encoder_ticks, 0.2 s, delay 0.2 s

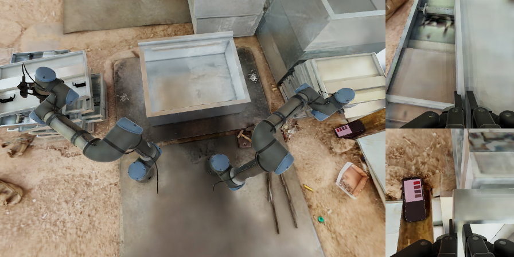R joints -147 -110 -68 -54 77 -156, 259 -1039 432, 14 -62 -78, 99 9 10, 7. L joints -40 -98 -85 -60 118 -43, 423 772 410, -9 61 -79, 99 16 0, 7. Camera -109 -14 1374, 30 -9 -95, -11 -99 5
371,792,1269,1433,2927,279,7,1595,933,1086,1366,3389,1562,7

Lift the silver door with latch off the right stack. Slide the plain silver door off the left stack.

371,783,1306,1390,2926,278,0,1596,936,1090,1355,3393,1566,0
